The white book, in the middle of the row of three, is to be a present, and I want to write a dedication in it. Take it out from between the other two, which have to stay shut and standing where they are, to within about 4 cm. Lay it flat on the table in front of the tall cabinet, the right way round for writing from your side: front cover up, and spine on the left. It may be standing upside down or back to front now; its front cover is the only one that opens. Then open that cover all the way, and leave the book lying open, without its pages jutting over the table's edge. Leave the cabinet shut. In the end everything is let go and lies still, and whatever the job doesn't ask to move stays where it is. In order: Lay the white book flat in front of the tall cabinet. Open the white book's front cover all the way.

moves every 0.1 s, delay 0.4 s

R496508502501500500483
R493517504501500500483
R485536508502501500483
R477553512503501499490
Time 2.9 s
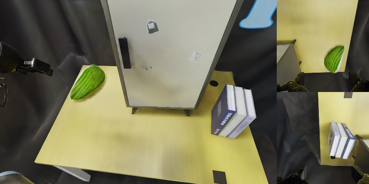C551 R630586313509587548401502514087 L412587346506587548401499514088

R470571515504502499494
R464584518505503499500
R460592519506503499500
R458597520506503499500
R458600520507503499500
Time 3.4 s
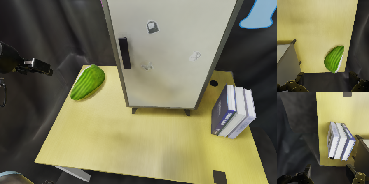C551 R627593315509587549401502515070 L412587346506587548401499514088

R458601520507503499500
R462597518507503499500
R466591516507503499500
R472581513507503499500
R476573510506503499500
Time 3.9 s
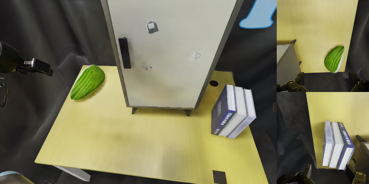C551 R616620321512584554402503518070 L412587346506587548401499514088

R481568508506503499500
R484564508506503500500
R488563507506503500500
R491563506507503499500
R494563505507503499500
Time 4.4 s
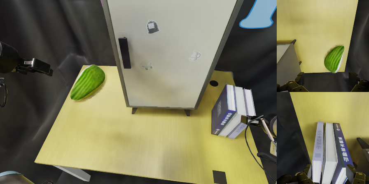C551 R607647327514579559402502521070 L412587346506587548401499514088

R496563504508503499500
R498562504508503499500
R499562503508503499500
R500556503508503499500
R500550502507503499500
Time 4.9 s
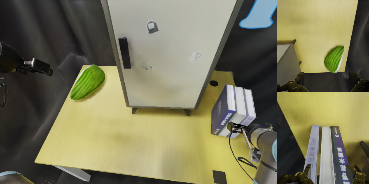C551 R603666329517575564403501524070 L412587346506587548401499514088

R500536501505502499500
R500523500503502499500
R500513500
R500506500
R500503500
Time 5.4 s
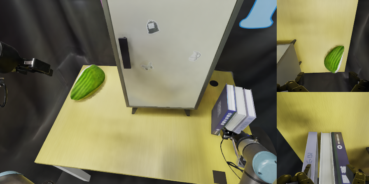C551 R603684331520570569404500527070 L412587346506587548401499514088

hold
hold
hold
hold
hold
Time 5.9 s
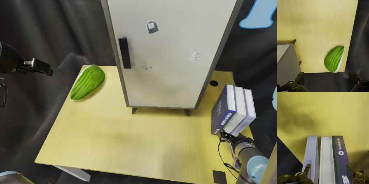C551 R603689331521568570404500529070 L412587346506587548401499514088

hold
R502498505504500499500
R504498509508500498500
R506497514513500497500
R508497518516500496500
R508497519518500495500
R507497519518500495500
R506498518518500495500
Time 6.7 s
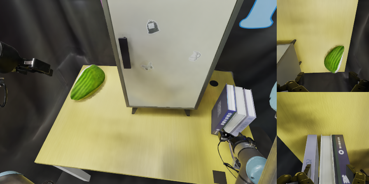C551 R603688332522566572404500529070 L412587346506587548401499514088

R506498516517500495500
R506498516517500495500
R506499516517500495500
R506499517517500495500
R506499517516500495500
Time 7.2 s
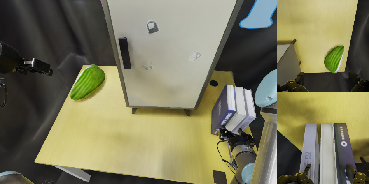C551 R606687337524551582404500529070 L412587346506587548401499514088

R505499517515500495500
R505499517514500496500
R502500507510500497500
R499500497507500498500
R498500493504500499460
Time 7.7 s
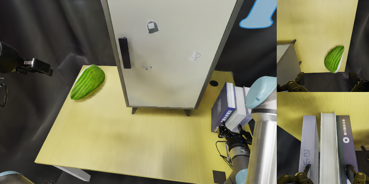C551 R607687343527535590404500528071 L412587346506587548401499514088

R498500492502500499460
R499500494501500500460
R499501495
R499501496500500500462
R499501497500500500476
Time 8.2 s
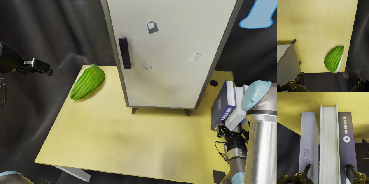C551 R608687344527525593404500528071 L412587346506587548401499514088

R499500494500500500487
R498500491499500500487
R497500487499500500487
R496500484
R496500486
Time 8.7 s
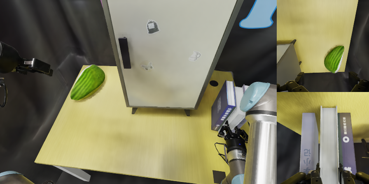C551 R607687343527524593404500528033 L412587346506587548401499514088

R497500488
R498500492500500500519
R499500496500500500519
R500500498500500500519
R500501500500500500519
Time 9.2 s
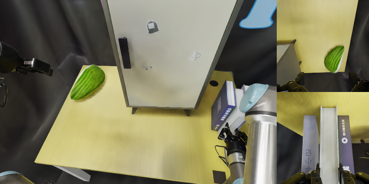C551 R607687340527524593404500528033 L412587346506587548401499514088

R501500503500500500513
R502498507
R503497510
R504495513
R503495511
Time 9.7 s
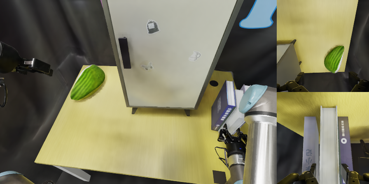C551 R606686339527524593404500528052 L412587346506587548401499514088

R503496508
R502497506500500500460
R501498504500500500460
R501499503500500500460
R500499502
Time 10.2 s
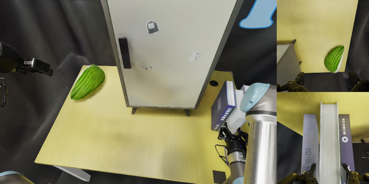C551 R607686341527524593404500528052 L412587346506587548401499514088

R500499501500500500460
R500499501500500500467
R500499500500500500467
R500499500500500500467
hold
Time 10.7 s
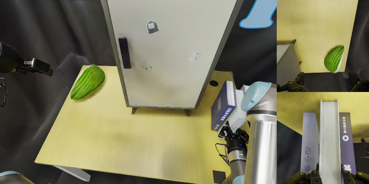C551 R607685342527524593404500528033 L412587346506587548401499514088

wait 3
R499495497496500501490
R498490495492500503490
R498485492486500504490
R497480489482500506490
R496479486479500506490
R495478484477500507490
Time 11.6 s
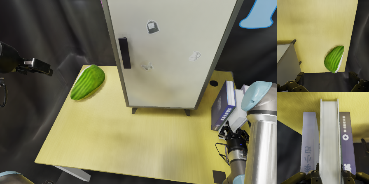C551 R607685342527525593404500528033 L412587346506587548401499514088

R494480481476500507490
R494482479476500507490
R493484477476500507490
R493486476476500507490
R492487474476500507490
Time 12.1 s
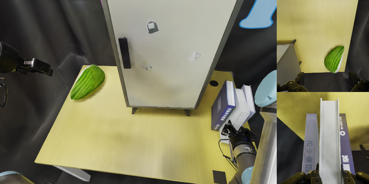C551 R607679340525543587404500528033 L412587346506587548401499514088

R492488473475500507490
R491489471475500507490
R491489470474500508490
R490489469473500508490
R490489467472500508490
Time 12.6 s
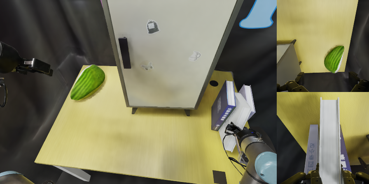C551 R605674333521565573404500528033 L412587346506587548401499514088

R489489464470500509490
R488489461469500509490
R487491458467500510490
R487493455466500510490
R480495454466498510490
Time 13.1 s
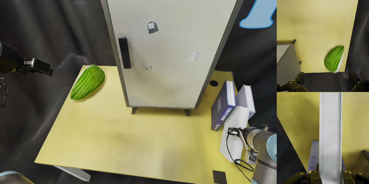C551 R602671325515584552404500529034 L412587346506587548401499514088

R474497453466497509490
R457495462473492507490
R443492471480488504490
R441491482487487503490
R445491490493487501490
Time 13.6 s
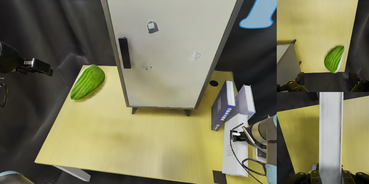C551 R598670312506598521404500528033 L412587346506587548401499514088

R461493495496491501490
R475495498498494500490
R486497499499497500490
R493498500
R497499500
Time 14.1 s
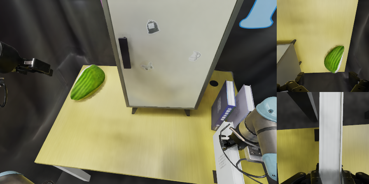C551 R583668304500600501402500518033 L412587346506587548401499514088

hold
hold
hold
hold
R497500502500506500490
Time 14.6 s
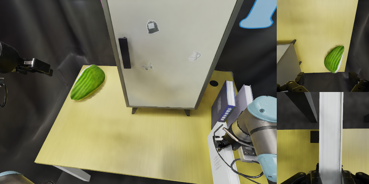C551 R578667303500600500401500514033 L412587346506587548401499514088

R494499503500513500490
R485498505500527500490
R478496508500540500490
R469495511500555500490
R462493513500567500490
R458493514500575500490
R455493514500580500490
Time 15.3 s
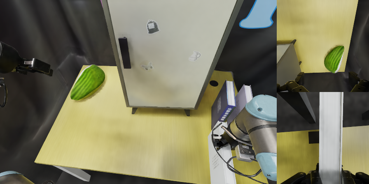C551 R577667304500600500403500524033 L412587346506587548401499514088

R453494514499583501490
R452495514498586501490
R450496514497589502490
R449497514496591502490
R448498514495594503490
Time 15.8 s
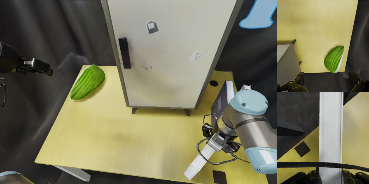C551 R566665308500600500437500578033 L412587346506587548401499514088

R447500514495596503490
R445502514493598505490
R443505515492599507490
R440510517489598511490
R436515519487597516490
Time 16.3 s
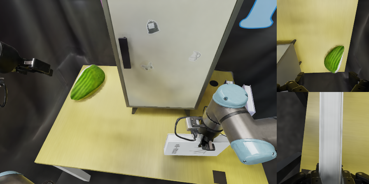C551 R554664312498600498510502600033 L412587346506587548401499514088

R432526522483590525490
R429536525481582534490
R437544524482568540490
R449549521484552544490
R472551515489534543490
